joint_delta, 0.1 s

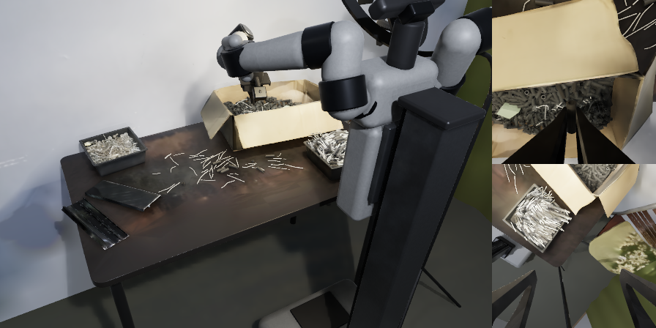R joints -114 86 -73 -130 71 82 -32, 281 -243 448, 31 1 -95, 64 -74 20, 89. L joints -67 24 -57 -70 -63 -67 -48, 518 75 200, 18 -4 -98, 30 96 1, 9. Camera -582 678 814, 72 -38 -58, -46 -89 0

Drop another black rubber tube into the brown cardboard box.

L533375570636396511509496
